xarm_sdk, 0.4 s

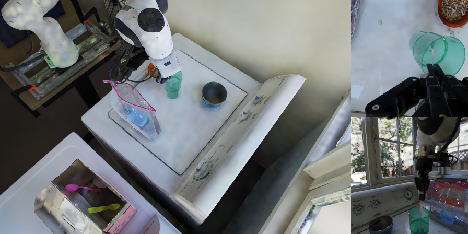R 611 158 199, -6 20 -98, -36 91 21, 2. Camera 1019 -249 984, -30 33 -89, 74 67 0
arm.set_servo_cartesian([610.5, 158.2, 199.0, 167.8, 1.0, -158.8])
arm.set_gripper_position(18)

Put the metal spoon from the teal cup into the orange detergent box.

arm.set_servo_cartesian([613.6, 157.1, 212.2, 168.1, 0.5, -158.3])
arm.set_gripper_position(0)
